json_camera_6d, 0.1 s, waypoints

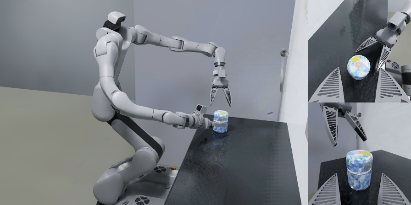R 370 121 2013, 69 9 72, 69 24 -68, 115. L 409 12 2049, -3 97 -25, -100 -2 4, 108. Base. Camera 874, 0 -94 -34
{"right": {"position": [0.370, 0.121, 2.013], "rotation": [0.232, -0.967, -0.106, 0.688, 0.240, -0.684], "gripper": 0.115}, "left": {"position": [0.409, 0.012, 2.049], "rotation": [-0.031, -0.256, -0.966, -0.999, -0.022, 0.038], "gripper": 0.108}, "base": [0.000, 0.000, 0.000]}

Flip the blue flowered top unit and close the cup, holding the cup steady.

{"right": {"position": [0.368, 0.124, 2.012], "rotation": [0.231, -0.967, -0.108, 0.688, 0.241, -0.685], "gripper": 0.116}, "left": {"position": [0.411, 0.008, 2.048], "rotation": [-0.035, -0.262, -0.964, -0.999, -0.018, 0.041], "gripper": 0.110}, "base": [0.000, 0.000, 0.000]}
